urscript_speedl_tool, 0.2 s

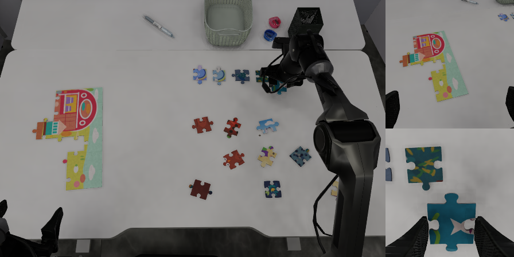R 271 802 527, 0 98 20, 100 1 -6, 43. L -294 618 115, 9 53 84, 99 2 -12, 100. Camera 863, 2 91 42, 100 -2 0

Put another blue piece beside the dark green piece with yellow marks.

speedl(in_tool([0.138, 0.071, 0.128, 0.00, 0.29, -0.16]), a=5) # right
rq_move(173) # right
speedl(in_tool([0.000, 0.000, 0.000, 0.00, 0.00, 0.00]), a=5) # left
rq_move(0) # left
